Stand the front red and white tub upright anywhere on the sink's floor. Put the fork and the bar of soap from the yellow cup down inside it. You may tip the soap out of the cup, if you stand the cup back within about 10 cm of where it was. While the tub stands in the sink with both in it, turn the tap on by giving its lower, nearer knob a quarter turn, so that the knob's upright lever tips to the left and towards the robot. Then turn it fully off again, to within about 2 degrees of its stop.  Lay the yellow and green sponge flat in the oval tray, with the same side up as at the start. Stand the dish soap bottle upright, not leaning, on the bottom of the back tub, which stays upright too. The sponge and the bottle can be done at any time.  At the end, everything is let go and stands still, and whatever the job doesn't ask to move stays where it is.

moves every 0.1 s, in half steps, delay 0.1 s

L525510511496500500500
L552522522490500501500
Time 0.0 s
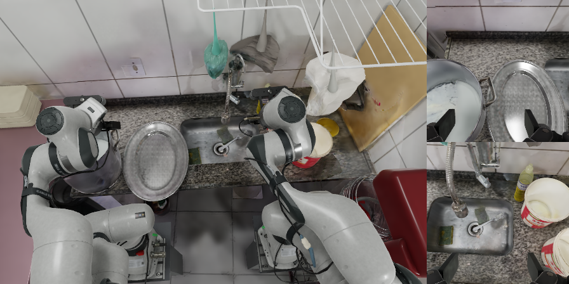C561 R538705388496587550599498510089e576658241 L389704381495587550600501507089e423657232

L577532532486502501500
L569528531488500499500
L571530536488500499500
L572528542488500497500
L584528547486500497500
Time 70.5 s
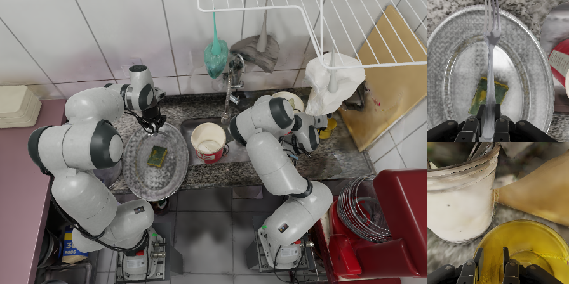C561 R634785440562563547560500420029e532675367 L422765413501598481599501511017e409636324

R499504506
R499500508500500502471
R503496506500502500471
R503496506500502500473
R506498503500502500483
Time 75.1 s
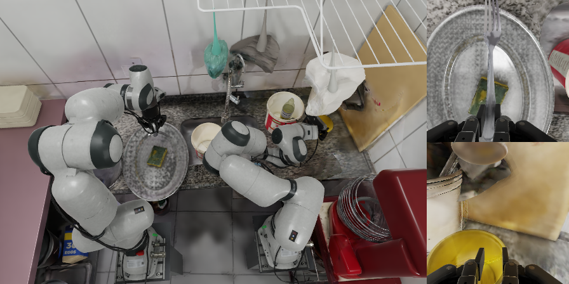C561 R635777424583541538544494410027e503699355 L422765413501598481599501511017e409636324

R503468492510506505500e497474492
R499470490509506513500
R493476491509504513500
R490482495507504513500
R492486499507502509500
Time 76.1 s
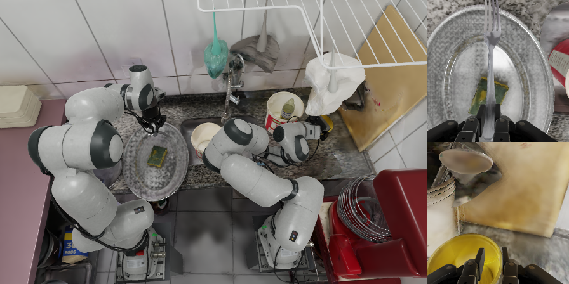C561 R635773422582544537541499409027e504693354 L422765413501598481599501511017e409636324

R500496502
hold
hold
hold
R504514498501502506500
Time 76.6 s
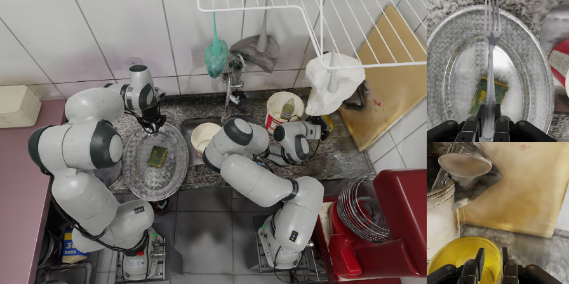C561 R636773423582544537541500409027e505692354 L422765413501598481599501511017e409636324

R510530497503506514500
R518542498502508516500
R524550501502508516500
R523550507503506514500
R523548512503504512500
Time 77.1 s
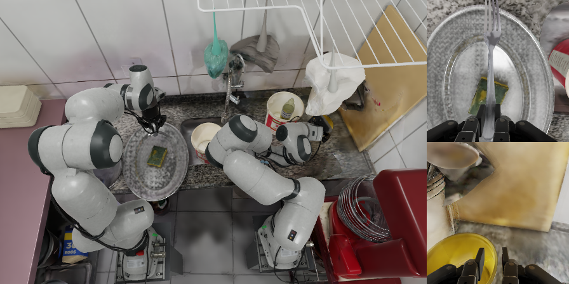C561 R639778421581549534537503407027e509691357 L422765413501598481599501511017e409636324

R515538514503502508500
R513534513503500506500
R511532513
R511532513
R509526513
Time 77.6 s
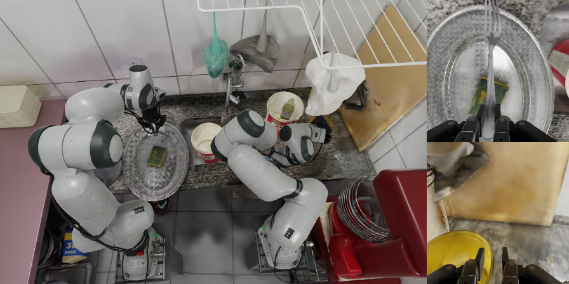C561 R641782421579551534536506407027e514691362 L422765413501598481599501511017e409636324

R507520513
R505516511
R503514510
R503512508
R506506505500500500473
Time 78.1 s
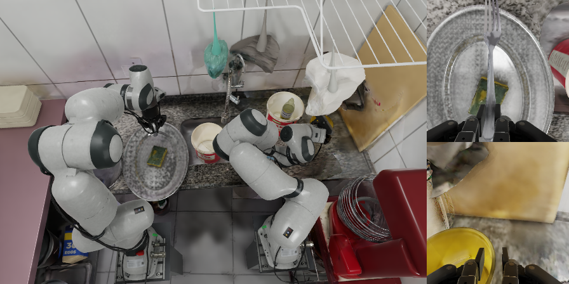C561 R641785422578552534536507407027e515691364 L422765413501598481599501511017e409636324

R506502503500500498473
R504500500500500498476
R502500500498500498485
R500500498498500498493
R500500498500500500493
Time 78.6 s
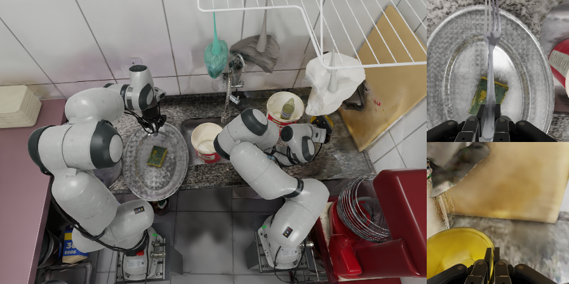C561 R642785423579552534536507407007e516692364 L422765413501598481599501511017e409636324

R500500498500500500493
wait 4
R500488498
R500476500
R500476500
R500476500
R498478498
R498480498
R496484498
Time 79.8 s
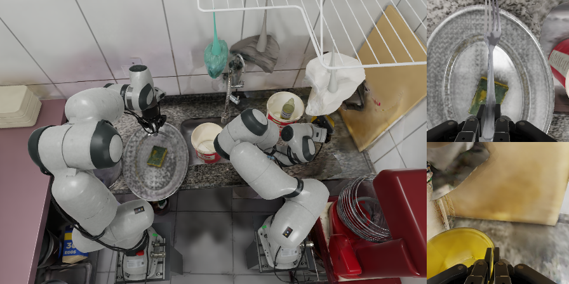C561 R643783423579551534536507407006e516691364 L422765413501598481599501511017e409636324

R494490495e493486491
R492496495e495488491
R494500495
R498504496
R500506498
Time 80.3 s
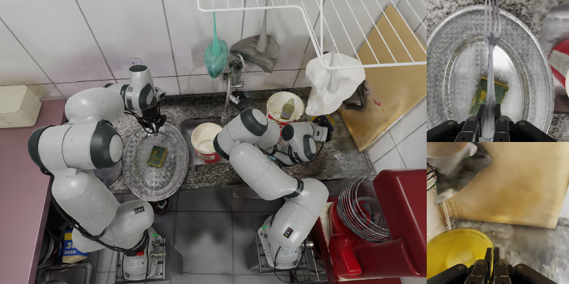C561 R642781423578551535537506407006e515690363 L422765413501598481599501511017e409636324

R502506498
hold
hold
hold
hold
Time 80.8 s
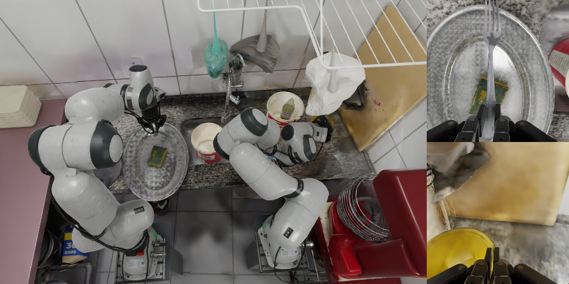C561 R642782422578552534536507407006e515689363 L422765413501598481599501511017e409636324

R502498502
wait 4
R490486495
R481472488498502500494
R463456472496502502494
R444448458494504503494
R426458440489504507494
